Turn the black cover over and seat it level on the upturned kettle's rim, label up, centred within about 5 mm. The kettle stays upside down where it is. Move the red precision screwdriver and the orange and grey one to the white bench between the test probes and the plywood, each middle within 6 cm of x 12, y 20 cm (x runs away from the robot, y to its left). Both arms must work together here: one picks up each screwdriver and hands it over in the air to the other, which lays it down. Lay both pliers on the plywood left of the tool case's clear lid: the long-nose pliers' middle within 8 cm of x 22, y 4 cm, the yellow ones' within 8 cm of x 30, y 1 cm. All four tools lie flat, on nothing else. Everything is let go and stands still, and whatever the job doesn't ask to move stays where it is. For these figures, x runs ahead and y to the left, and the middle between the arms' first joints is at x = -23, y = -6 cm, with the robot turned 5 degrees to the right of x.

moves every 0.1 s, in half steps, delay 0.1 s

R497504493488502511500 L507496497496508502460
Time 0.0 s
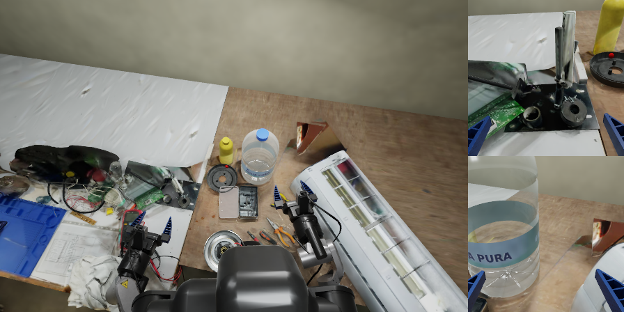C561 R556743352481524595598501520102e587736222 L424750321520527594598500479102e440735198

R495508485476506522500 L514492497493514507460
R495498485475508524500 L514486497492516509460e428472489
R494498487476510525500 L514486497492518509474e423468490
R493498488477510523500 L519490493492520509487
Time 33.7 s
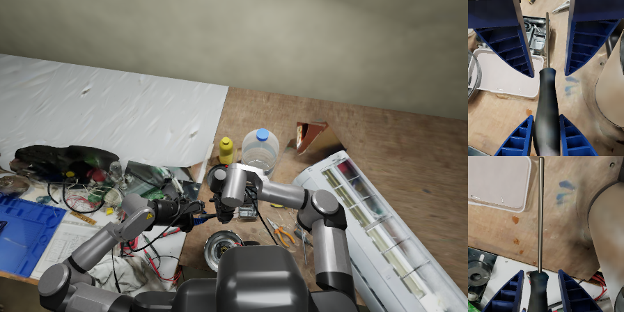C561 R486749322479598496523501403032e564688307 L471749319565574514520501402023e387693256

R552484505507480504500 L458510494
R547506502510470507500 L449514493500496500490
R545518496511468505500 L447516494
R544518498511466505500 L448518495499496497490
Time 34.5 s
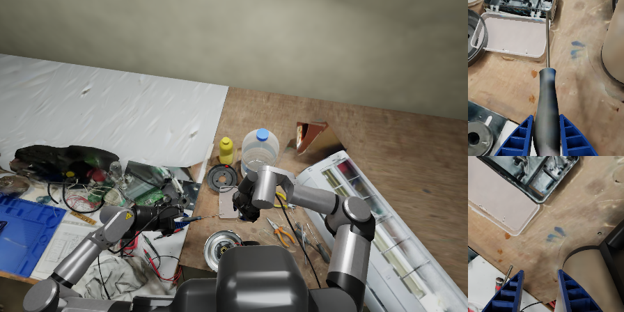C561 R505751322473596500563518425032e587689302 L451756318566573517524501403023e384691245

R543518497514468504500 L452526500499494497490
R543518497514468504500 L452526500499494497490e503524481
R545520496512468503500 L454526501499494497490e503526481
R543518497514468504500 L454524501501494496490
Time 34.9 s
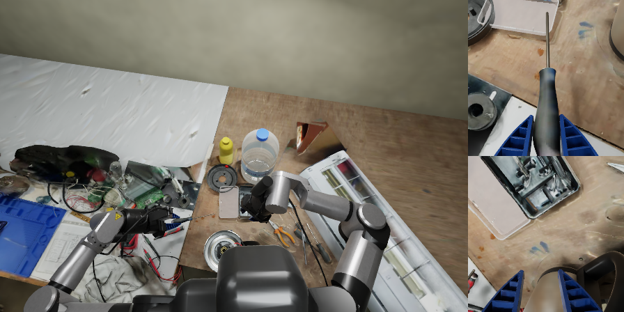C561 R514755321470595503580527446032e597690297 L441762318566572520528501404023e384694242

R543518497515468503500 L455524499501494496490
R545520496513468502500 L454526501499494497490
R544520495513470502500 L454524501499494497490
R544518495515470503500 L454522501501494496490
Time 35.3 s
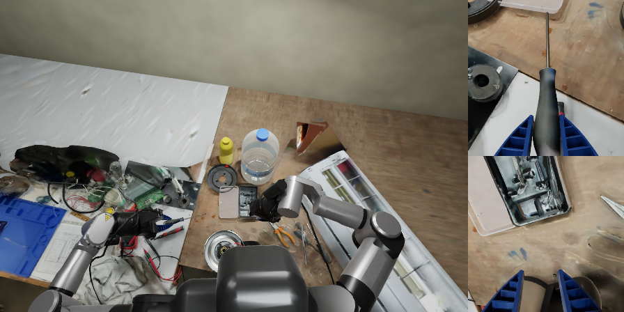C561 R523758321467594506590533471032e606690290 L431767318567571523531501405023e385698240

R544518495515468503500 L455524499501494496490
R545520496515470503500e535504461 L454524501499494497490
R544520495516470501500e534504460 L457524503499494497490
R544518495516470501500 L462524504502494497490
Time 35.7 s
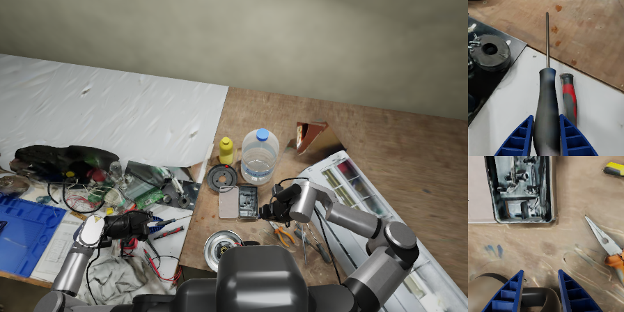C561 R531762320463593509593537499032e613690282 L421772319567569526535500406023e387701240

R544518495516468501500 L468528501
R545520496514470500500 L476530501
R544520495514470500500 L484528502499498497490
R545518496517470499500 L487530501
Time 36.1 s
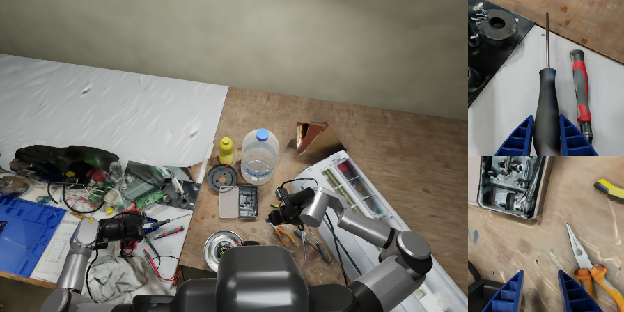C561 R538765319460591510590537523032e618688276 L416778319568568527537500407023e388705242

R543518497514474500500 L492526502
R535514494512478500500 L497520501
R530512498510484499500 L500516500
R520508499506492499500 L500508500
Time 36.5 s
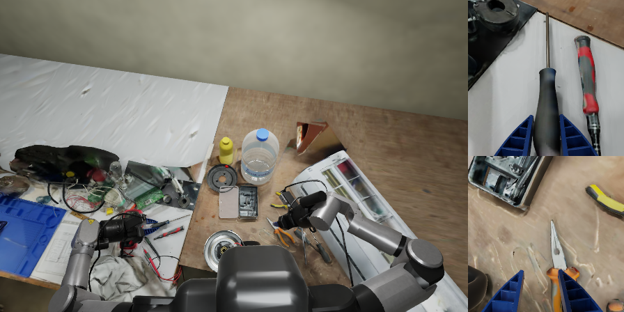C561 R546769319458590512583533545032e622685270 L415783319568568528537500407023e390708244

R514506500506494499500 L500506500
R514504500507490500500 L500506500
R516504498506490499500 L501508498
R514506500504494501500 L501506498
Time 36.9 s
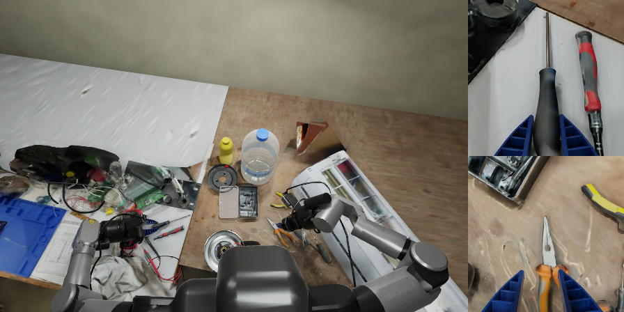C561 R549770318457590513579530553032e624684268 L414785319568568528538500407023e391710245

R513504502504494501500 L501506498
R514506500504494498500 L501506498
R512504500506492499500 L501508498e498494503
R509502501 L501506498e496492502
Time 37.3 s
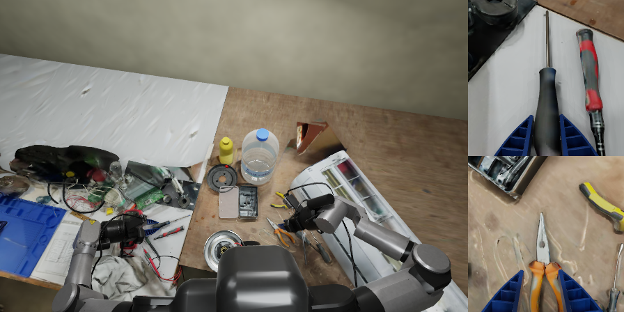C561 R551771318456589514576528559032e625683266 L415786319568567528537500407023e391710246

R507502500
hold
hold
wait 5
R488526504 L500500500500500500516
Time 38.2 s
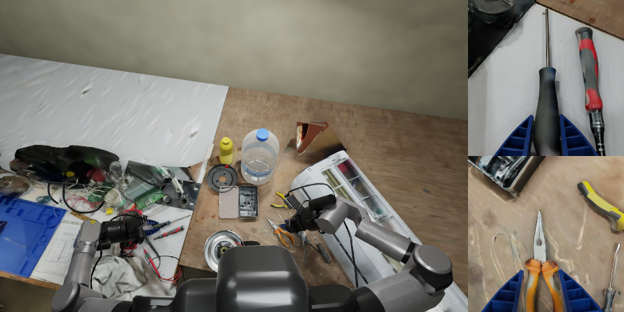C561 R552771318457589514576528559032e625684266 L415786319568568527537500407023e391709246

R476554508 L500500500500500500516
R474544500 L500500500500500500513
R479530498 L491472496
R482532505 L481444492
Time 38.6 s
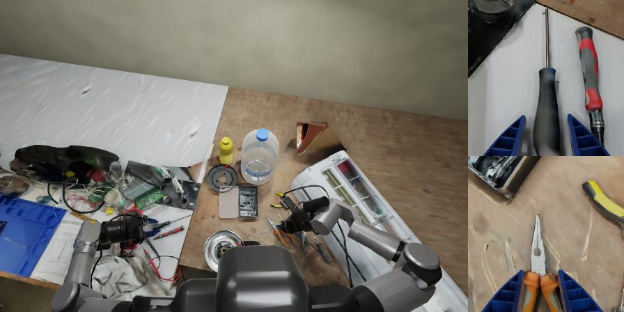C561 R548780320457589514576527559032e622690268 L414784318568568527537500407038e390707245

R483528501 L482446495
R484524502 L484448492
R484522502 L486444493
R486518500 L484448495
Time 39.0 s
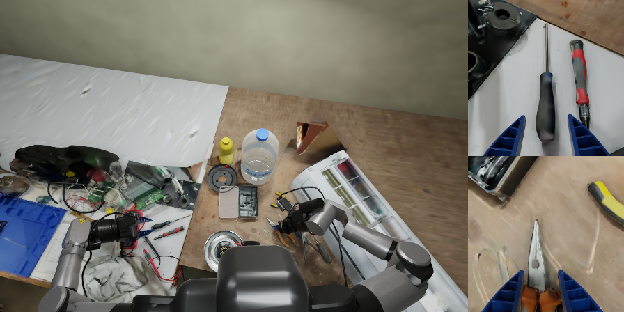C561 R546785320457589514576528559032e620695270 L410772317568568527537500407038e387701242

R490510501 L492472497
R494504501 L494478498
L495472497e492470495
R496500499 L494472498e492468495
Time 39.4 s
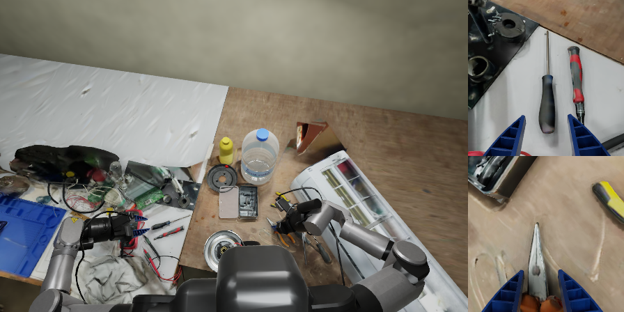C561 R545786320457589514576528558032e620696270 L408766317568567528537500407038e385696241

R496500499 L495482497
R496500499 L498486496
L498486499
L498486499
